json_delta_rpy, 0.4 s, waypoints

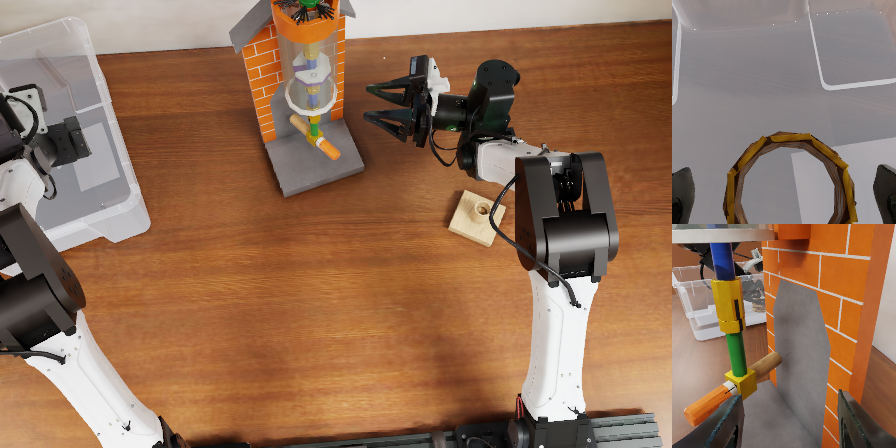R 519 -70 142, 21 98 -1, 98 -21 0, 45. L 555 478 44, 69 13 -72, 21 -98 2, 86. Camera 23 29 893, 37 -3 -93, -8 -100 0

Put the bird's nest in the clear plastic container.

{"right": {"position": {"x": -0.1, "y": 0.1, "z": 0.2}, "rotation": {"roll": 0.0, "pitch": 0.3, "yaw": 0.1}, "grip": 0.46}, "left": {"position": {"x": -21.2, "y": -1.2, "z": 113.9}, "rotation": {"roll": 1.6, "pitch": -4.1, "yaw": -0.2}}}
